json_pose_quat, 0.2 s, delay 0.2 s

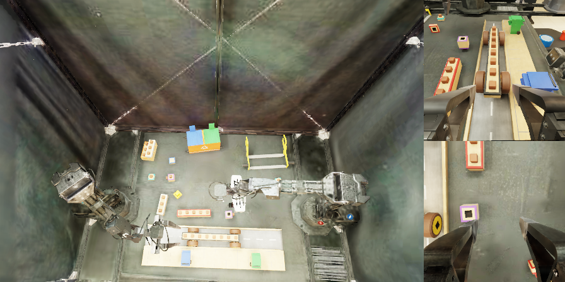R 32 -61 127, -3 37 -93, 100 9 1, 52. L -126 156 95, -1 -90 -44, -100 0 2, 54. Camera -224 7 1240, 44 1 -90, 3 -100 0
{"right": {"position": [0.032, -0.061, 0.127], "rotation": [0.136, -0.663, -0.725, -0.130], "gripper": 0.052}, "left": {"position": [-0.126, 0.156, 0.095], "rotation": [0.380, 0.605, -0.595, 0.367], "gripper": 0.054}}

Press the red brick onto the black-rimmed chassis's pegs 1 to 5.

{"right": {"position": [0.034, -0.059, 0.127], "rotation": [0.134, -0.662, -0.725, -0.134]}, "left": {"position": [-0.125, 0.146, 0.076], "rotation": [0.371, 0.599, -0.605, 0.371]}}
